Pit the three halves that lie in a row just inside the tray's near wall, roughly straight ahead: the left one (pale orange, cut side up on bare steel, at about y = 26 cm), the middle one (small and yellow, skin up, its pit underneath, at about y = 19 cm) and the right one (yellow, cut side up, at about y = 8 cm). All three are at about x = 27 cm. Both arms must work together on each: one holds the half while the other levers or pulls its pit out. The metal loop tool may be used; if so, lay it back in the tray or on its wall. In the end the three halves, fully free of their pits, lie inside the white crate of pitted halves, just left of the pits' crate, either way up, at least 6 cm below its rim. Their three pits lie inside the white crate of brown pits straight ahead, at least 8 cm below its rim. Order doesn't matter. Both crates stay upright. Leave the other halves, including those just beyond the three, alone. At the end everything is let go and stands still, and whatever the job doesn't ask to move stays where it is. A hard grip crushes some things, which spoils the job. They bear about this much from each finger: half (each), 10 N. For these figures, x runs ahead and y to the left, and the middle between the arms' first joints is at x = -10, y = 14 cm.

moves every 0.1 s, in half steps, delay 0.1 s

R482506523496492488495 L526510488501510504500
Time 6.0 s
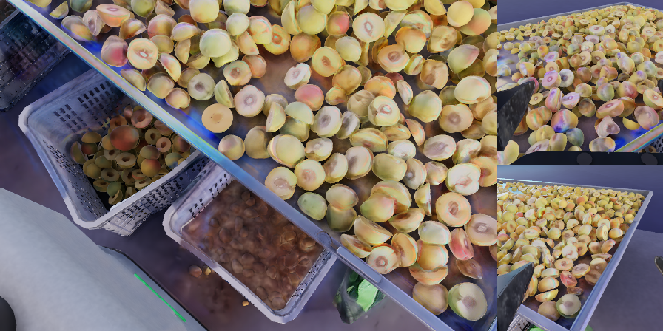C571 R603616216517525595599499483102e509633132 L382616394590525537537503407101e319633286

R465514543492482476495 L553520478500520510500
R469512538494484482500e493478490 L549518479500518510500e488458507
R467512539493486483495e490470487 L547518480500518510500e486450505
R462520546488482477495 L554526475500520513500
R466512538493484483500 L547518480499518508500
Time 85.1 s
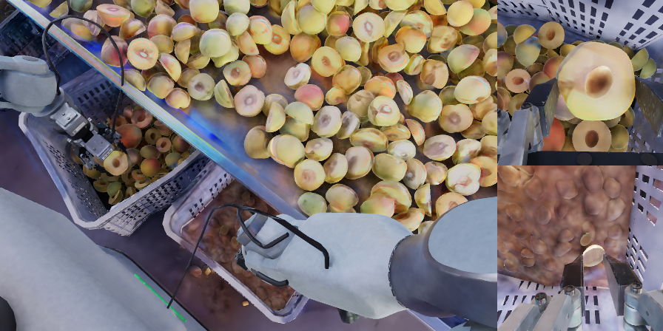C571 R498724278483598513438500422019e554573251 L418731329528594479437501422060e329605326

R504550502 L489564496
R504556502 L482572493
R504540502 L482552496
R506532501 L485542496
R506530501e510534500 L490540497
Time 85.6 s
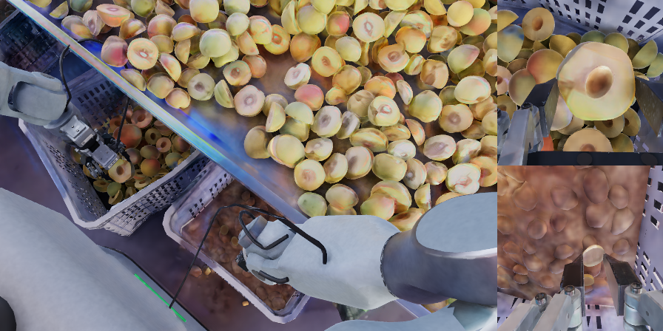C571 R498734279483598513438500422019e556583255 L417745328528594479437501422060e337606336

R506530501e512536496 L489540496e543496541
R504524502 L488532497e541494539
R505518504 L487524502
R506516501 L491520502
R504514502 L494518499
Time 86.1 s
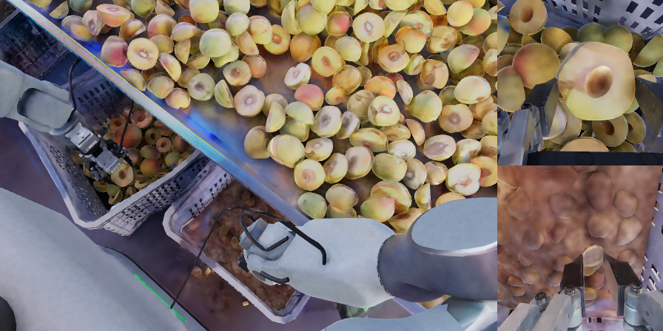C571 R499740279483598513438499422019e558590255 L416752328527594479437501422060e346606344

R504512502 L492516496
R504512502e507516492 L493516498
R506512501e508518491 L493516498e528496521
R504510502 L493514498e528494521
R504504502 L491508502
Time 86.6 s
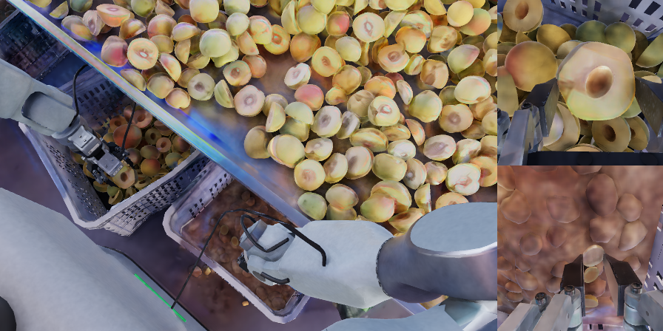C571 R499743279483598513438500422019e558593255 L416756327528594478437500422060e350606348

R504502502 L494502502
hold
hold
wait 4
R502504499 L500506500
R502510499 L500512500
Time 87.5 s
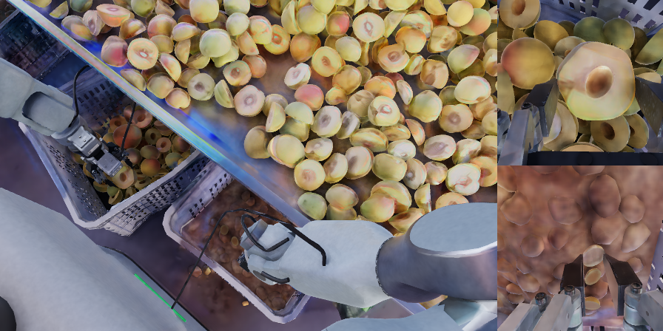C571 R499744279483598513438500422019e558594255 L415756327527594478437500422060e352606349

R500514500 L500514500
R500512500 L501514502
R500510500 L501514502e533500521
R500510500 L501514502e535500521
R500506500 L497514500
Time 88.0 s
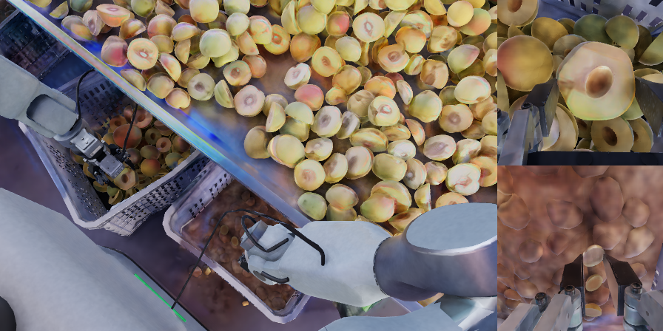C571 R499746279483598513437500422019e558596255 L415760327527594478438500422060e356607352

Re506508491 L498514501
Re507508490 L499514498
L500500500
L500500500
hold
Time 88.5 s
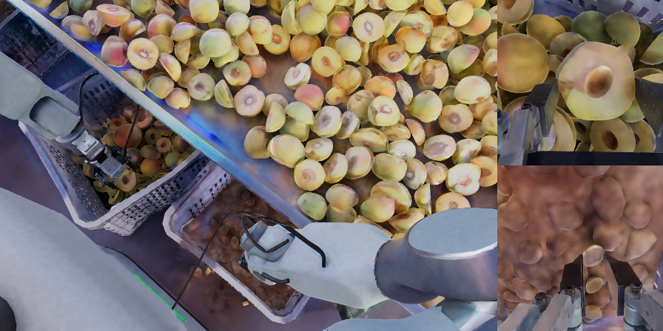C571 R499747279484598513438500422019e559597254 L415761327527594478437500422060e360608354

hold
hold
hold
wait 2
R500500500500500500517 L500500500500500500516
R500498500500500500517 L500498500500500500516
